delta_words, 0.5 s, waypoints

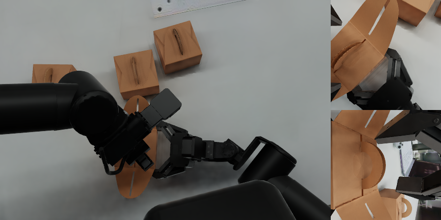R -50 1006 80, -95 31 6, 6 -1 100, 93. L -76 924 80, 0 100 0, 66 0 -75, 83. Camera 1050, 0 98 17, 100 0 0

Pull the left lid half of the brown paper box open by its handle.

R away 1 tipaway 0 close 5 L right 1 up 1 away 3 cw 43 open 1
